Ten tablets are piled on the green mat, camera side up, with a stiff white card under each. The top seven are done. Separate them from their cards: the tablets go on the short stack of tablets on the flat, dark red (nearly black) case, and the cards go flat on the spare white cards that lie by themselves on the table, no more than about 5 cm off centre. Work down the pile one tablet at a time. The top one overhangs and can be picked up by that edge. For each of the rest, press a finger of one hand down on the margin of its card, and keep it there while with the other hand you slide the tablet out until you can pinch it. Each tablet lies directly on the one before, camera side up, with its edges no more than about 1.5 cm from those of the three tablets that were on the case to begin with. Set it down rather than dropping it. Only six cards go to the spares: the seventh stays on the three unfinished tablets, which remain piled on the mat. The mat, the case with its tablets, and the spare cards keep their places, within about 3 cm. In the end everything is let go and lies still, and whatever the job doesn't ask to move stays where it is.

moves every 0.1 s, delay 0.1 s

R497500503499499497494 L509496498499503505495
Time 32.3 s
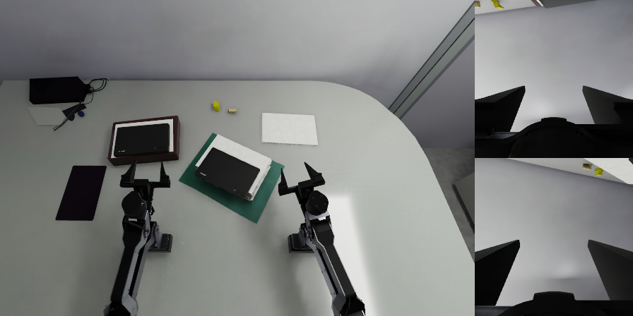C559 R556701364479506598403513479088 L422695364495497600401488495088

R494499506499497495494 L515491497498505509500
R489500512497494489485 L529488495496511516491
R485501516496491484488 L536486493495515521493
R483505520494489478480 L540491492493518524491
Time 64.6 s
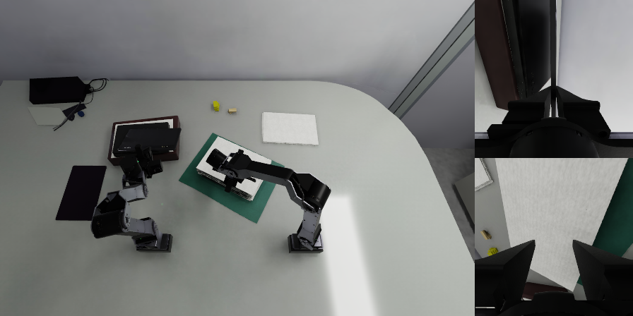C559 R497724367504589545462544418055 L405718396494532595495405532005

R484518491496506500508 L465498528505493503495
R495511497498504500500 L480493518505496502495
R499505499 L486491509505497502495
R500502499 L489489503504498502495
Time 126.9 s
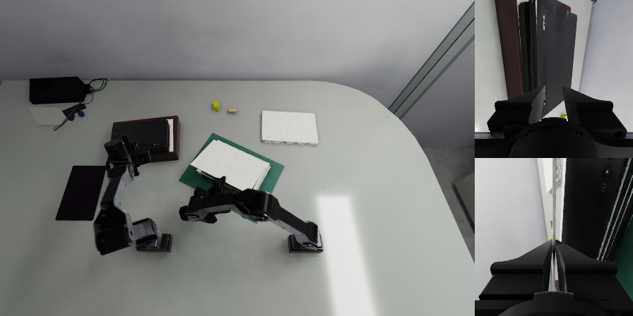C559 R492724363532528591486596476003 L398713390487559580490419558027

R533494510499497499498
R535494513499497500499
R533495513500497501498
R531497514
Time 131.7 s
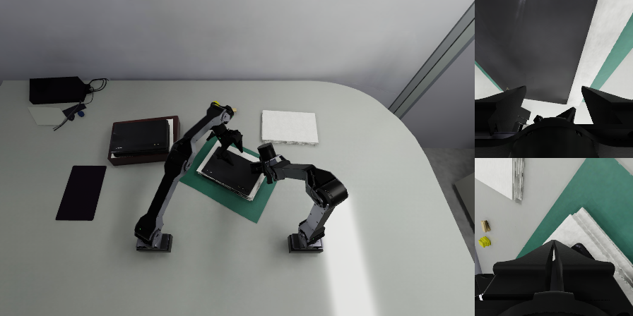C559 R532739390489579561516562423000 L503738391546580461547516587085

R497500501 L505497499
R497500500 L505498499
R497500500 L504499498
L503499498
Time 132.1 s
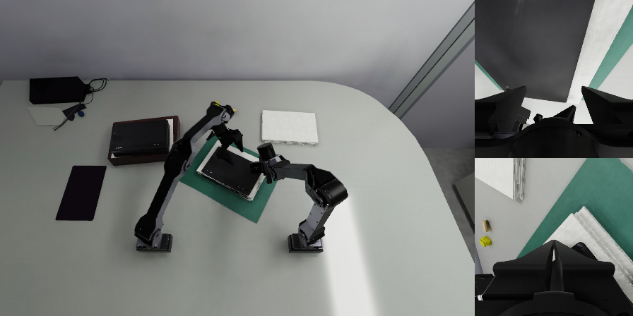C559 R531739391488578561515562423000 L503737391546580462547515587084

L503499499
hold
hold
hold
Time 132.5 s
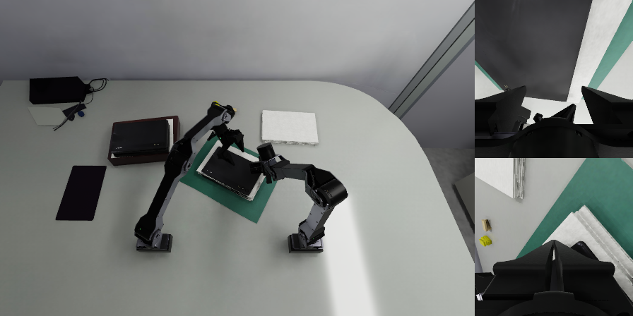C559 R531739391488578561515562423000 L504737391546580462548514587085

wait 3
R500509500 L500507500
R501518500 L500514500500499500500
R502518498 L499514498
R503515496 L498510497
R502507498 L496504494
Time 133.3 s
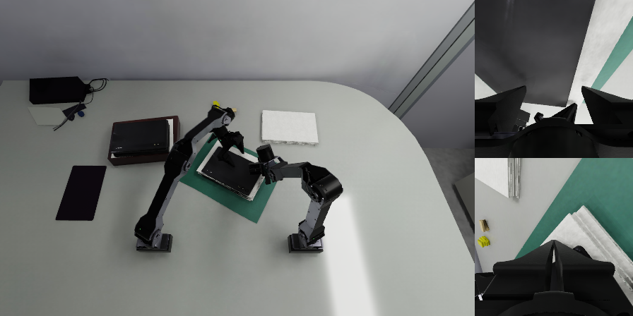C559 R530743392487577562515564424000 L504742390547580462548513587085

R502505497 L494501491
R503505496 L491500485498499501500
R503505496 L490500482
R503505496 L489500481
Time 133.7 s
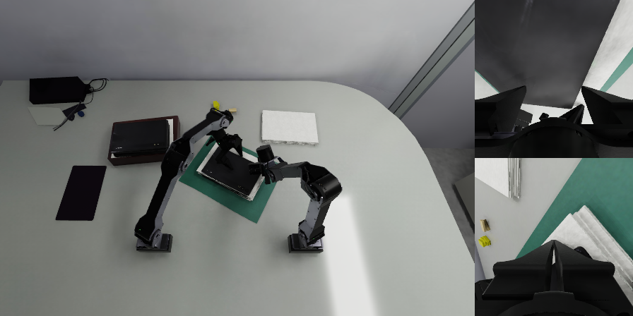C559 R530743392487577563515564425000 L502742387548580463548512587085

R503505496 L487501477496499503500
R502504497 L488501480496499503500
R502504497 L489502482497500502500
R502504497 L493502489
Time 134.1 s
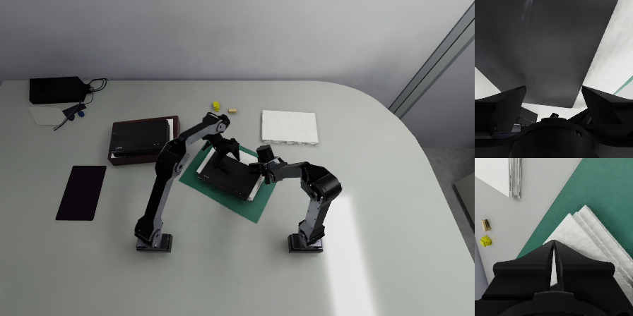C559 R530743392487576563514565425000 L499741380547580462548513587085

R502503497 L496501493498499502500
R502503497 L499493500
R502503497 L501485503
R502503497 L494480495511497503492
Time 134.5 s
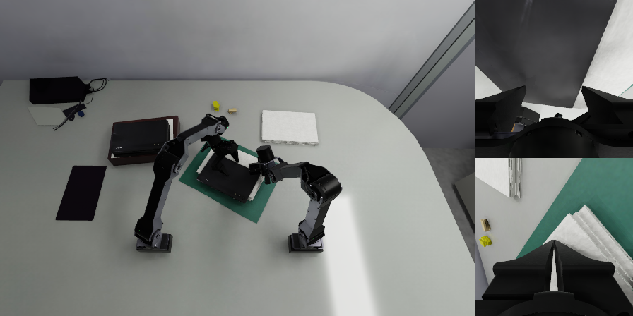C559 R530743392487576563514564425000 L498739379546579460547516587085

R502503498 L487481487524495503492
R501503498 L479481468531495504486
R501503497 L475488457534494505490
R501502498 L474496452536493505486
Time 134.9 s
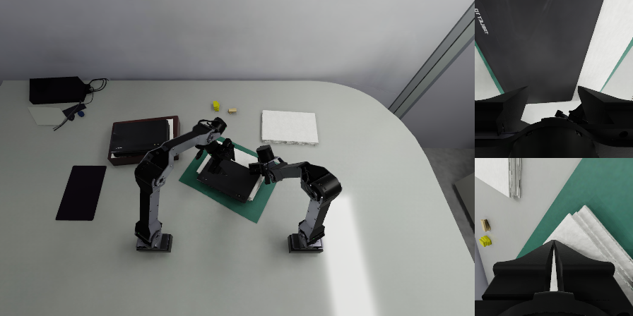C559 R530743392487576563514564425000 L493732373543590498541482589069

R501502498 L473501450538493505490
R501502498 L475508454536493505488
R501502498 L478516458533494504492
R501502498 L485519471522497503494
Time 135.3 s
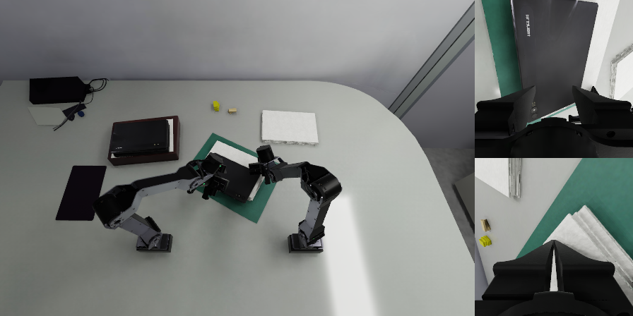C559 R530743392487576563514564425000 L487731361537582543535445576054

R501502498 L489519482513498503500
R501502498 L494511494507498502500
R501502498 L498505497
R501502498 L498502500
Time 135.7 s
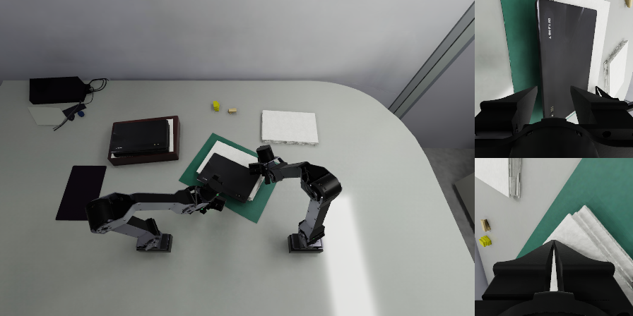C559 R530743392487576563514564425000 L484736355533574558536433565050

R501502498 L499501501
R501502498 L499501501
R502502498 L499502501
R501502498
R501502498
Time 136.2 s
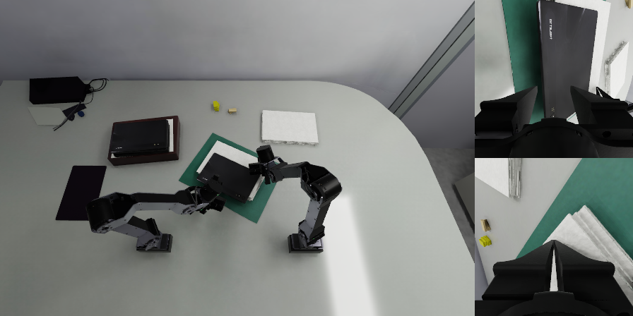C559 R530743392487576563514564425000 L484736355533574558536433565050

R501502498
R501502498
R501502498 L501510501505499497500
R501502498 L502521502510499494500
R501502498 L503526507509500496490
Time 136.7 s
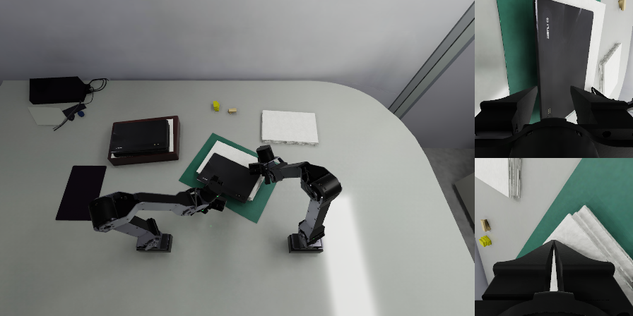C559 R530743392487576563514564425000 L486738356536567565530426560050

R501502498 L505522514507500498490
R501502498 L505513515506500498489
R501502498 L502508513505499499494
R501501498 L497499509508498497483
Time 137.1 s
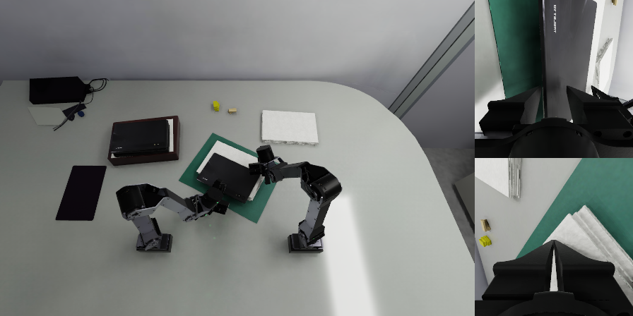C559 R530743392487576563514564425000 L489744359540559570527420553036

R501500498 L495491505511498495486
L495484503514499493482
L499478502515500492488
R501496500 L502477502515500492482
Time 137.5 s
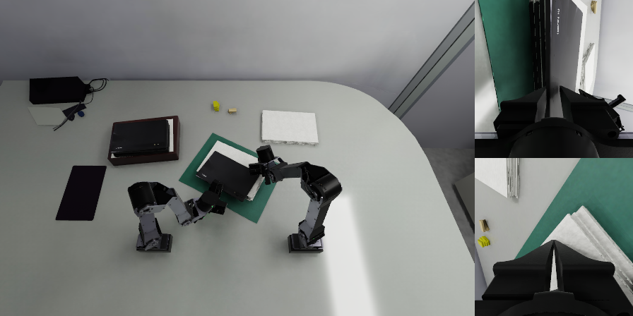C559 R530744392487577562515564424000 L487740361542544579520410539012

R501492500 L503478503514501492487
R501483501 L502486501508501495493
R502474503 L500492499502500499495
R499476508504500502500 L500483500501499500495
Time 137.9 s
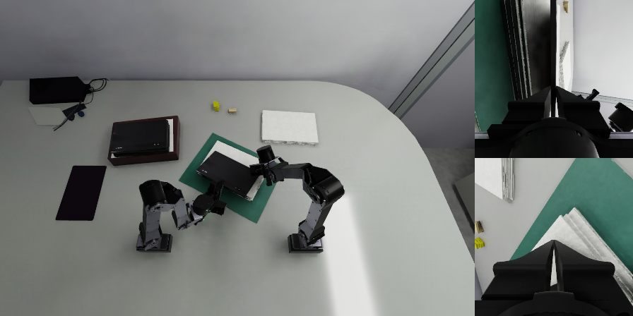C559 R533743388490581557517558420000 L488733362545531584514405527005

R496480513506499503500 L500474501501498499495
R494484513506499503500 L500463502502497498495
R495484513506500504500 L502453503503496496495
R494484513506500504500 L500442506504494493495
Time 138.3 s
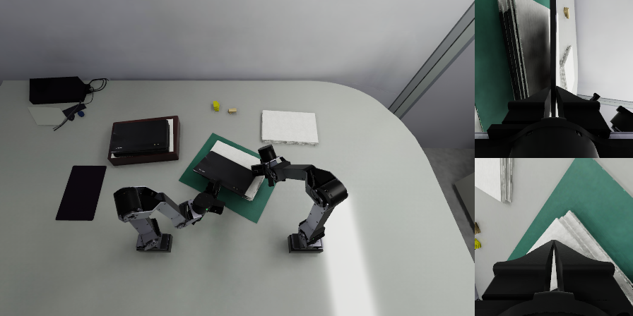C559 R533742388490582557517558420000 L485727361540535585520407530005

R495484513506500503500 L496438508504492493495
R496488509505500502500 L476442516504488493495
R497492506503500502500 L460447522504486493495
R499496503 L442461530504484494495
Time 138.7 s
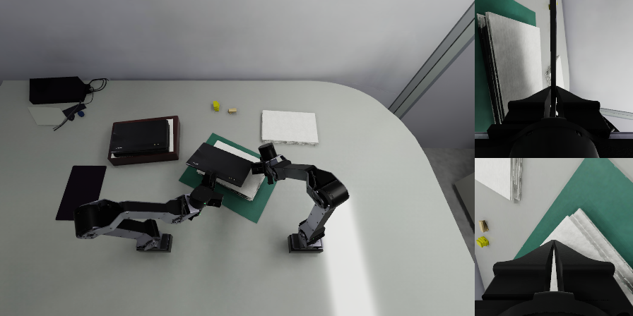C559 R532739390488579560516561423000 L478711365531534589514406530005

R499498502 L435472533504484495495
R493489497499504501514 L432482531504485497495
R487479493497508502511 L430487530504486497495
R471476484496512503519 L431489529505487497495
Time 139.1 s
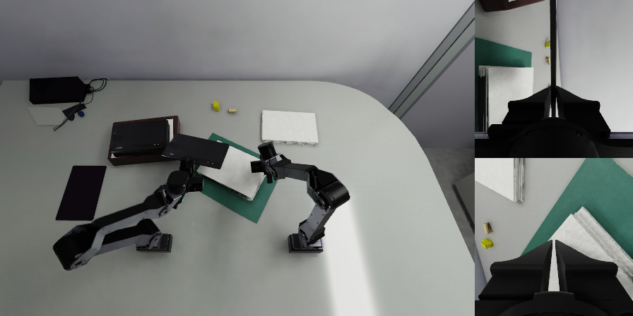C559 R531736390490580560511561421007 L456707374518533593508406532005

R460479478495515504511 L431490529505487498495
R451487472494513504516 L431490530506487498495
R451492473494514504511 L430490531506487499495
R451502470493514503516 L429493531506487500495
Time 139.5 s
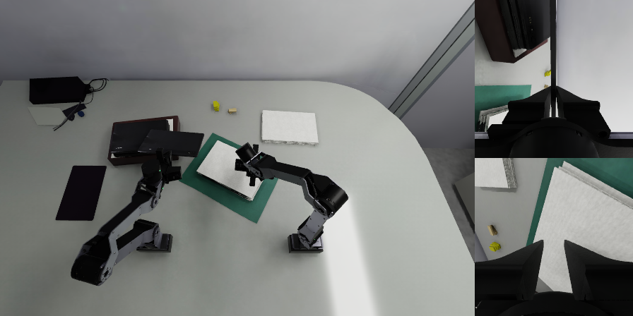C559 R514729379498584555485554417031 L428709385504533594500405533005

R450505470493514502512 L429493531506488501495
R453512472492514502519 L433493532506489501495
R455517474493514503514 L436495533506489501495
R471519483494511502514 L452497530506491502495
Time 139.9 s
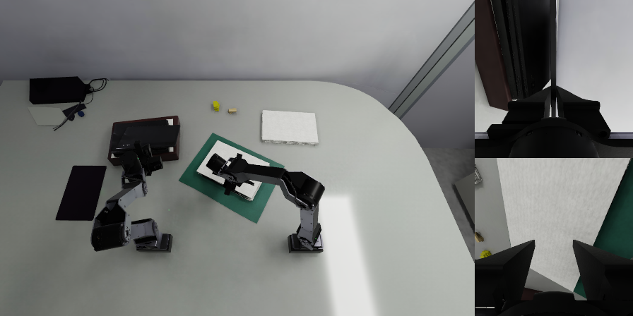C559 R498732369504588547465545418052 L408713394493532594495405532005

R484518489496506500508 L465497526506492503495
R495511496498504499500 L481493516505496503495
R499506497 L488490507504498502495
R499502497 L491488503504498501495
